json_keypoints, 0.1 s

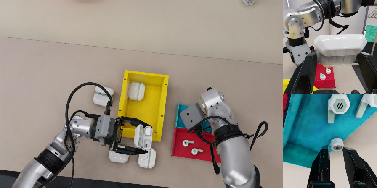R 378 -151 22, 15 -25 -96, 85 53 0, 16. L 253 28 158, -3 -99 12, -100 3 1, 53. Camera 107 15 1005, 29 4 -96, 15 -99 0
{"right": {"points": [359.9, -120.8, 136.7, 363.0, -160.3, 22.0, 393.7, -141.2, 22.0]}, "left": {"points": [256.2, 146.7, 143.8, 216.7, 28.6, 158.6, 289.6, 26.7, 157.9]}}

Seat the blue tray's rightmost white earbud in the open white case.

{"right": {"points": [359.1, -119.7, 144.3, 365.1, -157.4, 29.6, 390.1, -141.9, 29.6]}, "left": {"points": [256.2, 146.8, 143.7, 220.1, 28.5, 158.5, 286.3, 26.8, 157.8]}}
